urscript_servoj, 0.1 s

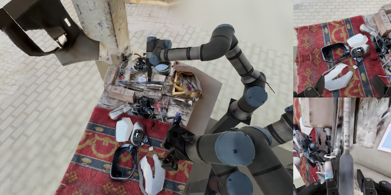R joints -88 -141 -66 -83 132 -25, 702 -207 92, -28 65 -71, 21 -67 -71, 39. L joints -45 -52 -110 -85 70 40, 373 333 483, 49 1 -87, 2 -100 0, 88. Camera 361 503 1122, 24 -46 -85, -89 -45 0
servoj([-1.5371, -2.4551, -1.1579, -1.4471, 2.2956, -0.4390]) # right
rq_move(141) # right
servoj([-0.7788, -0.9125, -1.9204, -1.4921, 1.2216, 0.7061]) # left
rq_move(0) # left

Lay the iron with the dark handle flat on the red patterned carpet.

servoj([-1.5309, -2.4514, -1.1717, -1.4286, 2.2974, -0.4318]) # right
rq_move(140) # right
